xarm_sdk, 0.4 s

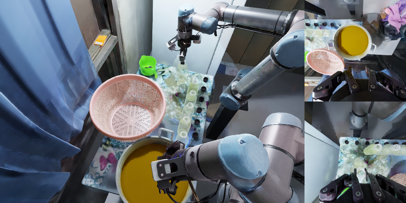R 377 -342 220, -9 8 -99, 3 100 7, 28. L 372 358 443, 51 -2 -86, 3 100 0, 52. Camera 356 505 1036, 13 -53 -84, -97 -24 0
right.set_servo_cartesian([376.7, -341.9, 219.8, 175.8, -5.1, 178.4])
right.set_gripper_position(270)
left.set_servo_cartesian([372.1, 358.5, 442.6, -179.9, 30.6, 178.1])
left.set_gripper_position(505)

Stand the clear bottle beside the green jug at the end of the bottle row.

right.set_servo_cartesian([275.3, -333.3, 184.5, 180.3, 0.3, 176.7])
right.set_gripper_position(0)
left.set_servo_cartesian([372.0, 358.6, 442.7, -179.9, 30.6, 178.0])
left.set_gripper_position(503)
